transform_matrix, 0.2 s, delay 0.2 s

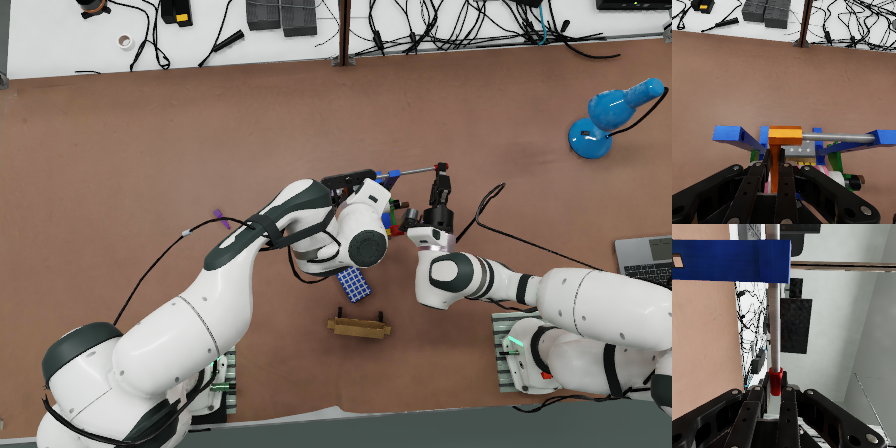R 492 -219 286, 98 -19 -7, 8 3 100, 17. L 446 29 270, 50 4 -87, 11 -99 1, 14. Camera 237 72 1203, 14 -1 -99, -7 -100 0
right matrix: 0.186 0.079 0.979 0.492 0.981 0.032 -0.189 -0.219 -0.046 0.996 -0.072 0.286; gripper: 0.017
left matrix: 0.862 0.108 0.496 0.446 0.100 -0.994 0.041 0.029 0.497 0.014 -0.867 0.270; gripper: 0.014

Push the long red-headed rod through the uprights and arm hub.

right matrix: 0.152 -0.007 0.988 0.494 0.988 -0.007 -0.152 -0.188 0.008 1.000 0.006 0.284; gripper: 0.000
left matrix: 0.862 0.108 0.495 0.447 0.100 -0.994 0.043 0.028 0.497 0.012 -0.868 0.272; gripper: 0.000
